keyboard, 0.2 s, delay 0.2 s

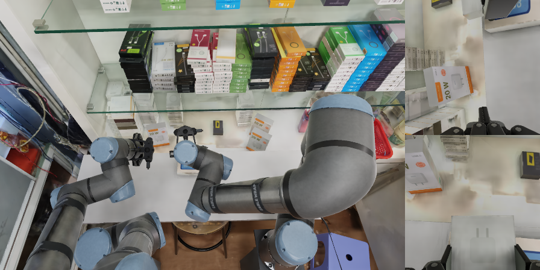R -73 921 502, -4 88 47, 100 0 8, 68. L -252 864 488, 13 87 48, -2 49 -87, 0. Camera 1127, -1 84 54, 100 1 0

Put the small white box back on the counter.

R> d6 f16 w35 i3 e1 x40
